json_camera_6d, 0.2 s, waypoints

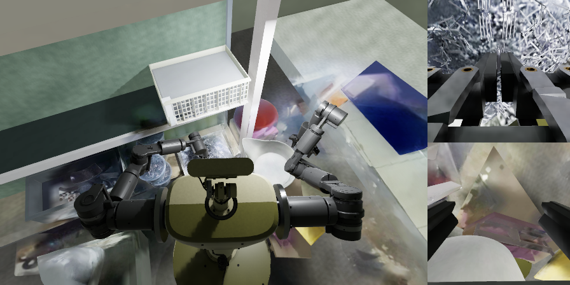R 454 46 1241, 5 55 83, 73 55 -40, 78. L -66 97 1481, 9 38 92, 90 37 -23, 3. Camera 1387, -2 -50 -86
{"right": {"position": [0.454, 0.046, 1.241], "rotation": [0.677, -0.629, 0.381, 0.734, 0.547, -0.403], "gripper": 0.078}, "left": {"position": [-0.066, 0.097, 1.481], "rotation": [0.425, -0.852, 0.307, 0.901, 0.365, -0.234], "gripper": 0.003}}

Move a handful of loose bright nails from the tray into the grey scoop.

{"right": {"position": [0.454, 0.046, 1.241], "rotation": [0.677, -0.631, 0.379, 0.734, 0.547, -0.403], "gripper": 0.078}, "left": {"position": [-0.067, 0.094, 1.476], "rotation": [0.416, -0.857, 0.305, 0.905, 0.359, -0.227], "gripper": 0.000}}
